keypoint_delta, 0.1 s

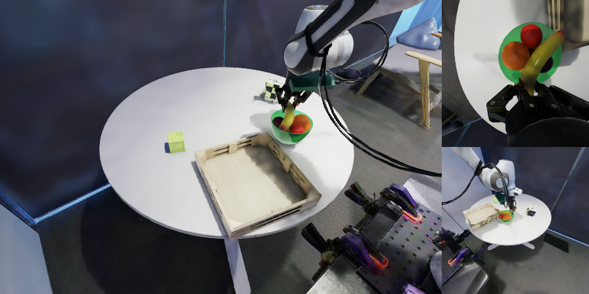R 262 504 724, 0 100 6, -99 0 -11, 34. Camera 601, 1 70 71, 100 -1 0

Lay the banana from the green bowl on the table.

R500497499465500495532500502
